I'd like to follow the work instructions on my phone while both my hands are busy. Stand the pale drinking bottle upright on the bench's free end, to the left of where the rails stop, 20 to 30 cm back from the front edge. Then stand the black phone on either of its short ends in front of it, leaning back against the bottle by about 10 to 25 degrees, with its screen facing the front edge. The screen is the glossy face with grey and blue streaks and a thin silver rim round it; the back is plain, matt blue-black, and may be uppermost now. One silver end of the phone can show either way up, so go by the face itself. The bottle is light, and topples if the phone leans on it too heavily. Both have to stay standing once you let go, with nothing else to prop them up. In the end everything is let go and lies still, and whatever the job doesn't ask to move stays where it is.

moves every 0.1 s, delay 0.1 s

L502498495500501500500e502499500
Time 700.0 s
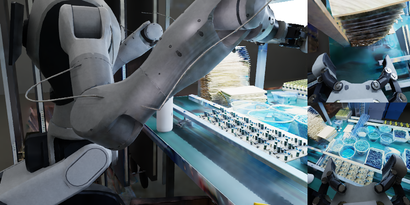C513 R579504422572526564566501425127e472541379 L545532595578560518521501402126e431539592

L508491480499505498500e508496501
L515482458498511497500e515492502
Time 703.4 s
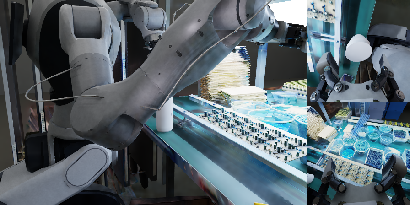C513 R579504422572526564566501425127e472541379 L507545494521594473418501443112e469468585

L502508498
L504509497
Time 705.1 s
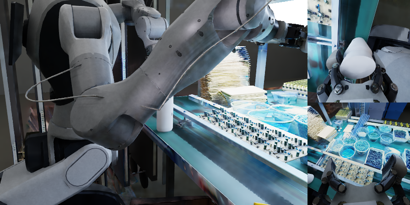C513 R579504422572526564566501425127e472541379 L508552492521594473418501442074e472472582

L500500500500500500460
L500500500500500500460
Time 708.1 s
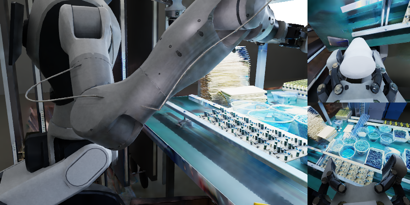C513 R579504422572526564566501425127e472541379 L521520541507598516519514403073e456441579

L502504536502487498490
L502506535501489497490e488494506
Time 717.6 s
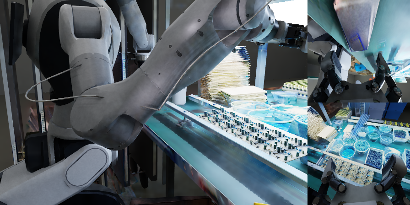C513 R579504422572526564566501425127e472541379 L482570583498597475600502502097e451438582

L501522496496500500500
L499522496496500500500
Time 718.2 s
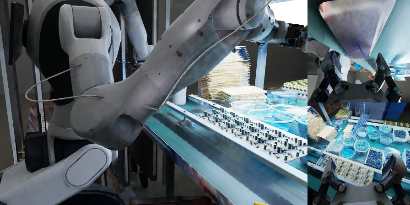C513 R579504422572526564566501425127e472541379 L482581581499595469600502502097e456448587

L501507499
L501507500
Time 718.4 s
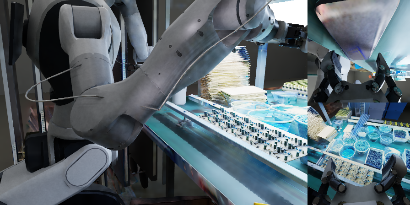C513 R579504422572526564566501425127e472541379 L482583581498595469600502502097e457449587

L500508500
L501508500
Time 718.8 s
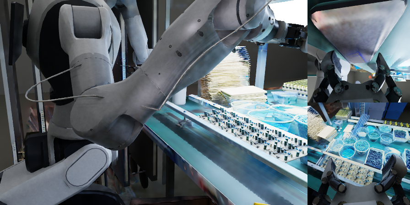C513 R579504422572526564566501425127e472541379 L482586581498595469600502502097e458451588

hold
hold
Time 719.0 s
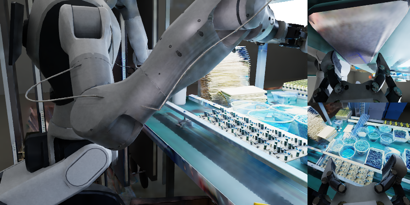C513 R579504422572526564566501425127e472541379 L482586581498595469600502502097e458452588

hold
L501500500500500500460
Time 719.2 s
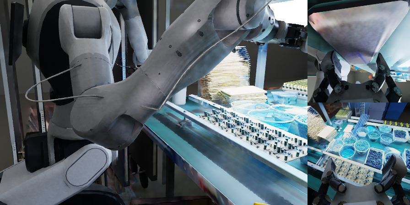C513 R579504422572526564566501425127e472541379 L482586581498595469600502502097e458452588

L501500500500500500460
L500500500500500500460
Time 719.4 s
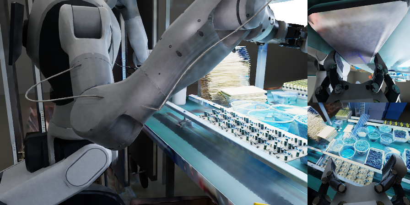C513 R579504422572526564566501425127e472541379 L482586581498595469600502502086e458452588

L501499500500500500460
L501499500500500500460
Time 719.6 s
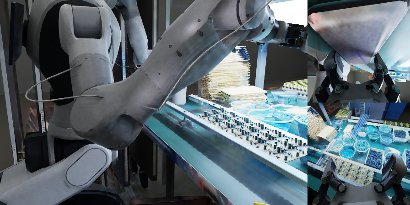C513 R579504422572526564566501425127e472541379 L482586581498595469600502502086e458452588

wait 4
L500479500503503499490
L500457501505505497490
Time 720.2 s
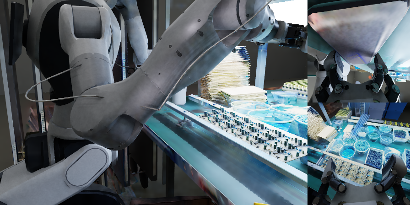C513 R579504422572526564566501425127e472541379 L482585581498595469600502502086e457450587

L503452502509508494490
L503456503511510493490
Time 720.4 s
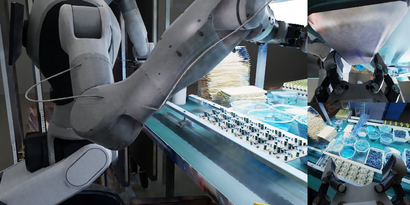C513 R579504422572526564566501425127e472541379 L483576581500597474600499497086e454443584

L505472503512511493490
L507485505513512492490
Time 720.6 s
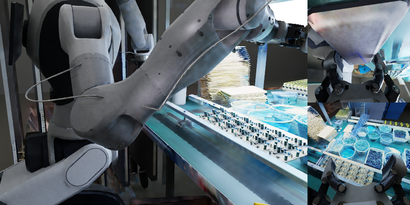C513 R579504422572526564566501425127e472541379 L484568582503598482599495490086e450436579

L506492504513512493490
L506493503512512493490
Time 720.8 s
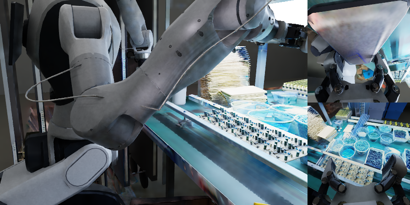C513 R579504422572526564566501425127e472541379 L485566584508599491598491481086e448432575

L506494503512513493490e495492488
L506494503513512493490e496492488
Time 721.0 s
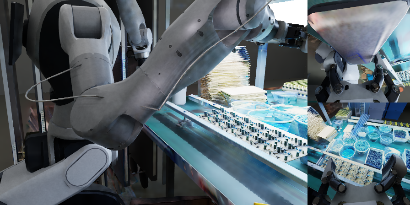C513 R579504422572526564566501425127e472541379 L487564585513599499595488471086e448430572

L507494502512512493490
L506494502512513493490
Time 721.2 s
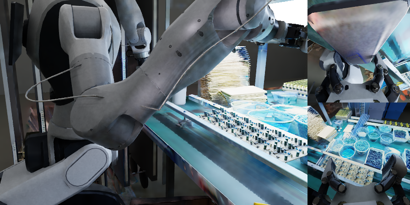C513 R579504422572526564566501425127e472541379 L489563586518598507591486462086e447429570

L506494504513512493490
L506495503513512493490
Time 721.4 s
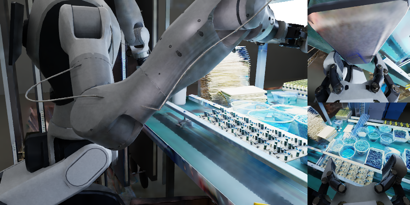C513 R579504422572526564566501425127e472541379 L491562587525596514587485452086e447428566

L507496503512512493490
L507497503512512493490
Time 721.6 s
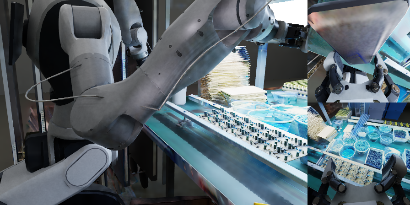C513 R579504422572526564566501425127e472541379 L493560588532593521581485443086e448428563

L507498504513512493490
L506500504513512494490
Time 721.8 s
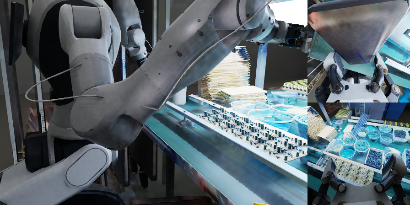C513 R579504422572526564566501425127e472541379 L495559589539588526575486435086e450428561

L507501504512512494490
L507501505512512494490
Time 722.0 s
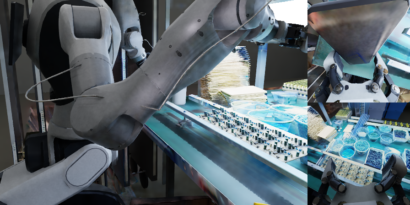C513 R579504422572526564566501425127e472541379 L498558590546583531568489427086e453429558

L507502506513511494490
L507503506513511494490
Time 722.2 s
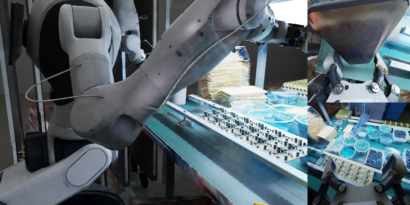C513 R579504422572526564566501425127e472541379 L500558591554577534561492421086e457432556

L508505506512512494490
L508505507512512494490e523524501
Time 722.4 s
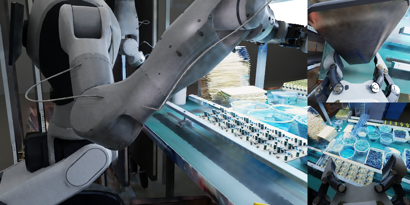C513 R579504422572526564566501425127e472541379 L503558592561571536553497415086e462436555

L508505507512510494490
L507505507510508495490
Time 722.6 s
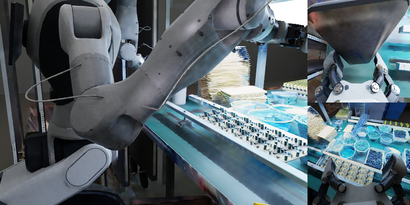C513 R579504422572526564566501425127e472541379 L505558593567565536546502411086e466440554

L505505505508507497490
L502502504505504498490
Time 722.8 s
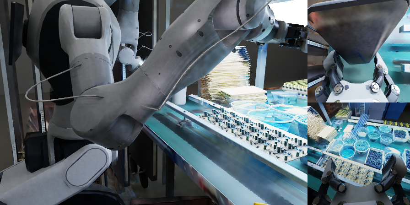C513 R579504422572526564566501425127e472541379 L507559594571560536541506409086e469445554

L503502503504504498490e504509509
L505501504506506497490e506511511
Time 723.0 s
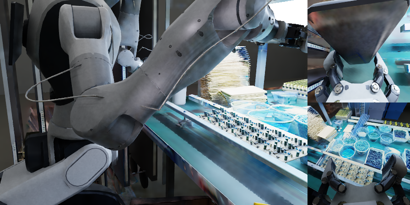C513 R579504422572526564566501425127e472541379 L507559595573558536538509408086e471447555

L506502506506506496490
L505502505506505496490
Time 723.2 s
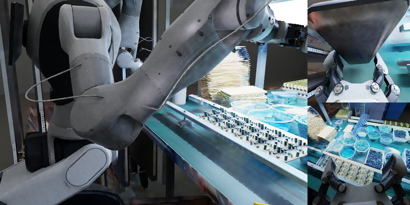C513 R579504422572526564566501425127e472541379 L509559595577554535534512407086e472449557

L502502504504502498490
hold
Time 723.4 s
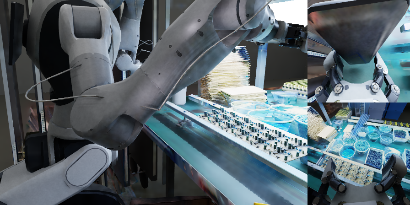C513 R579504422572526564566501425127e472541379 L510559596579551535532514406086e474452557

hold
hold
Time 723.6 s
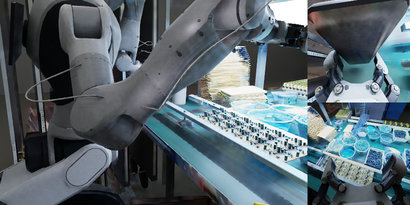C513 R579504422572526564566501425127e472541379 L510560596579551535532515406086e474453557

hold
L505503502
L510507504
L509507503
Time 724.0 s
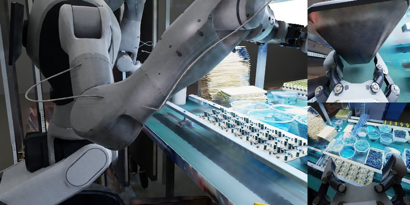C513 R579504422572526564566501425127e472541379 L511560597579550535532515406086e474453558

L507506502
L506506501e500503508
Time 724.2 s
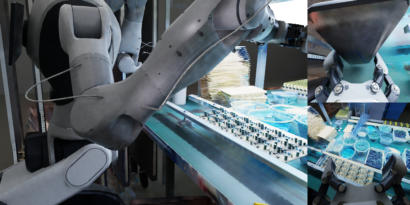C513 R579504422572526564566501425127e472541379 L513562598579550535532516406086e475455558

L505506501e500503509
L505505501
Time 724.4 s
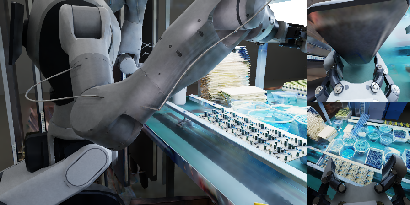C513 R579504422572526564566501425127e472541379 L514563598579550535532516406086e475455559

L503506501
L502507500
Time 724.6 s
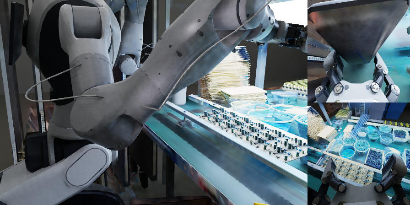C513 R579504422572526564566501425127e472541379 L515564598579550535532516406086e475456560

L501507500
L501503500
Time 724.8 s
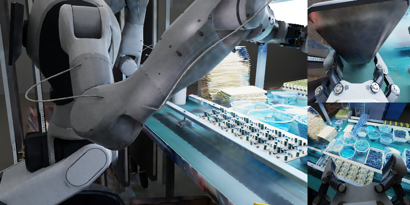C513 R579504422572526564566501425127e472541379 L515565598579550535531516406086e476457560

hold
hold
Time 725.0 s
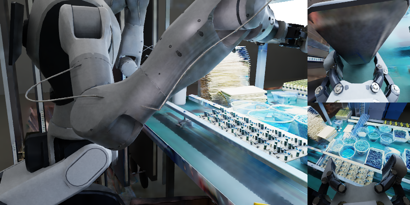C513 R579504422572526564566501425127e472541379 L515566598579551535531516406086e476458561

hold
L500500500500500500527
L500500500500500500527
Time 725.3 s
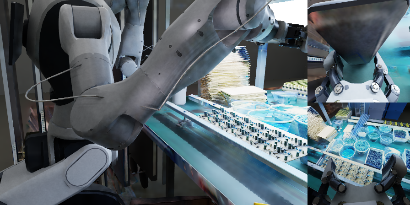C513 R579504422572526564566501425127e472541379 L515566598579551535531516406087e476458561

L500500500500500500523
L500500500500500500506
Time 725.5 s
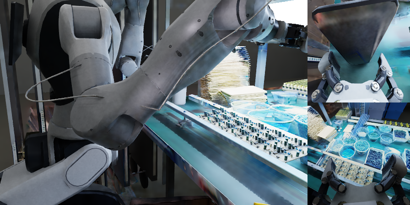C513 R579504422572526564566501425127e472541379 L515566598579550535531516406106e476458561

hold
hold
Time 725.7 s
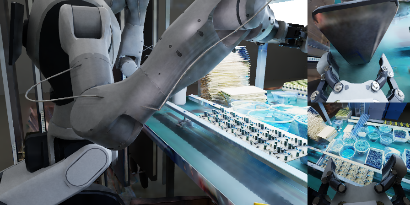C513 R579504422572526564566501425127e472541379 L515566598579550535531516406111e476458561

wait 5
L493495497
L486490494
L482488492
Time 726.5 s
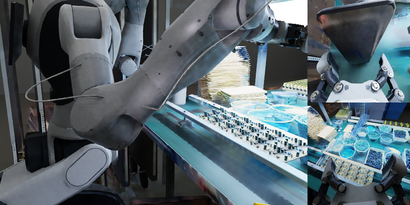C513 R579504422572526564566501425127e472541379 L514564598579550535532516406111e476457560

L482487492
L482487492
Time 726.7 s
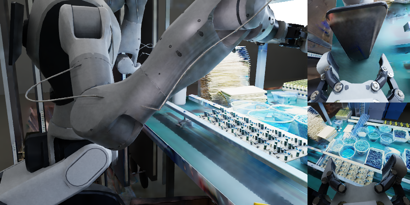C513 R579504422572526564566501425127e472541379 L510562596579550535532515406111e475454560

L482487493
L489493496e495492502
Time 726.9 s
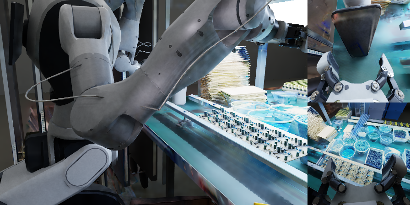C513 R579504422572526564566501425127e472541379 L507559595579550535532515406111e473452559

L496498499e497496504
hold
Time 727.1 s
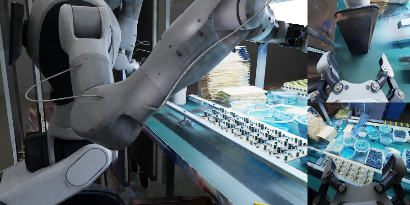C513 R579504422572526564566501425127e472541379 L505558594579550535532516406111e473451559

hold
hold
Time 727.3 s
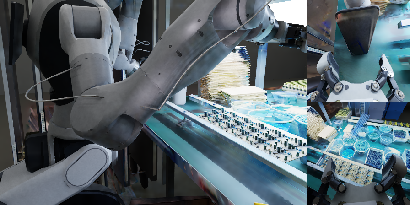C513 R579504422572526564566501425127e472541379 L505557594579550535532516406111e472450560

hold
hold
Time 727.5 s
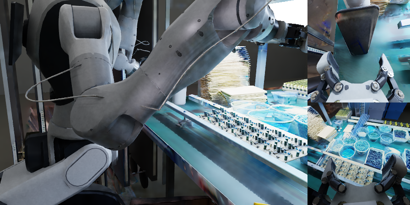C513 R579504422572526564566501425127e472541379 L505558594579550535532516406111e472450560

hold
hold
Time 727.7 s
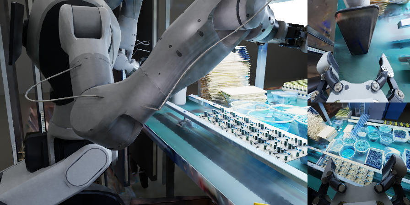C513 R579504422572526564566501425127e472541379 L505558594579550535532516406111e472450560

hold
hold
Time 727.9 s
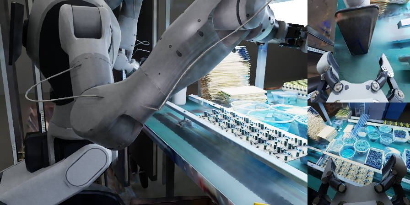C513 R579504422572526564566501425127e472541379 L505558594579550535532516406111e472450560

hold
hold
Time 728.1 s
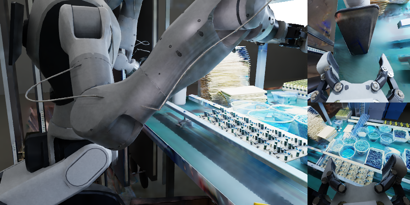C513 R579504422572526564566501425127e472541379 L505558594579550535532516406111e472450560

hold
hold
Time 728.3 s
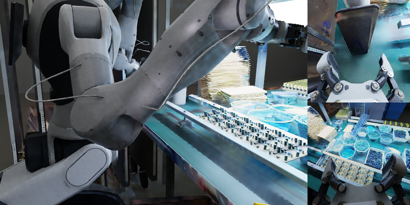C513 R579504422572526564566501425127e472541379 L505558594579550535531516406111e472450560

done
